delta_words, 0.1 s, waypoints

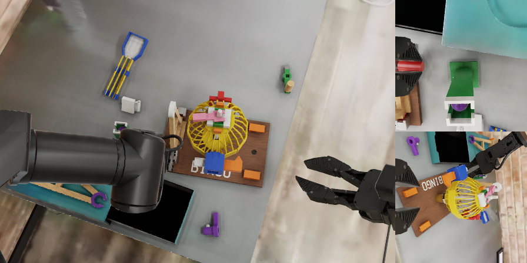R 224 832 202, -70 57 43, 53 0 85, 34. L -100 977 288, 5 97 25, 16 -26 95, 16. Camera 1013, 0 94 33, 100 0 0

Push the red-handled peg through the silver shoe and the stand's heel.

R right 1 tipaway 0 open 1 L right 6 near 1 tipaway 0 close 16
